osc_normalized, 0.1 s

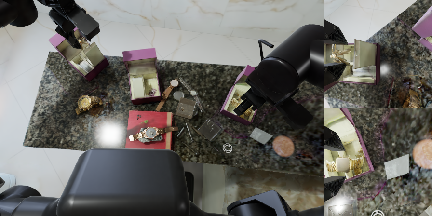R 354 -308 81, 8 -7 -99, -72 69 -11, 49. L 525 272 133, 5 7 -100, -80 60 0, 34. Camera 113 -52 761, 29 4 -96, 9 -100 -1

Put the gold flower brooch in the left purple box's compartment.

[0.000, 0.000, -0.007, 0.000, 0.000, 0.000, 0.06, 0.000, 0.001, -0.040, 0.000, 0.000, 0.000, 0.44]
